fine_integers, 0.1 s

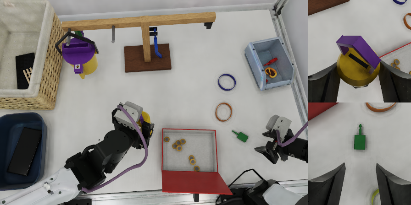R 173 -360 57, 47 58 -67, 80 -60 4, 50. L 247 28 130, 76 -52 -40, -51 -85 15, 58. Camera 68 -4 811, 33 -1 -94, -7 -100 -1
17330,-36001,5729,-23123,-11875,-10661,5001,24727,2758,13032,22748,-5109,14216,5787

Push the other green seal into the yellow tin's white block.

17228,-35527,5897,-22965,-11484,-10694,5016,24718,3860,10526,22626,-4989,16489,1632
